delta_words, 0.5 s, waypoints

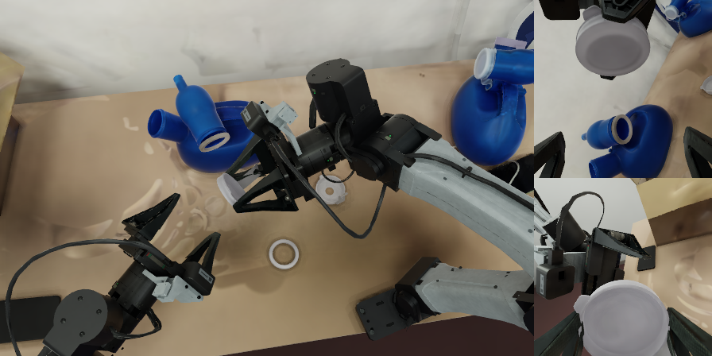R -25 519 222, -89 22 -40, -28 43 86, 62. L -91 564 190, 57 -1 82, 57 72 -39, 88. Camera 803, 2 91 42, 100 -3 0

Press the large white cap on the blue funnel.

R down 1 tipnear 1 tipleft 1 close 41 L right 25 up 24 near 4 tipaway 14 cw 8 open 1
